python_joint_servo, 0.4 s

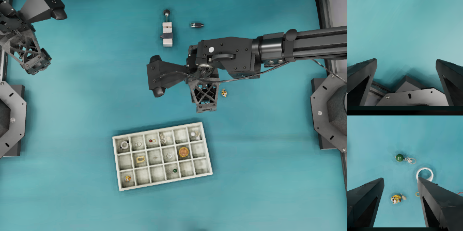R joints -10 17 16 0 59 -15, 65 -81 54, -1 -3 -100, 100 9 -1, 34. L joints 43 -22 49 0 64 7, 139 314 109, -1 1 -100, -81 -59 0, 63. Camera -152 -8 794, 20 0 -98, -2 -100 0
right.servo_j([-0.182, 0.297, 0.272, 0.004, 1.029, -0.262])
right.gripper.move(0.034)
left.servo_j([0.743, -0.387, 0.852, -0.001, 1.119, 0.118])
left.gripper.move(0.063)

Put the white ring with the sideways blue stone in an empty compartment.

right.servo_j([-0.269, 0.274, 0.312, -0.001, 1.011, -0.323])
right.gripper.move(0.035)
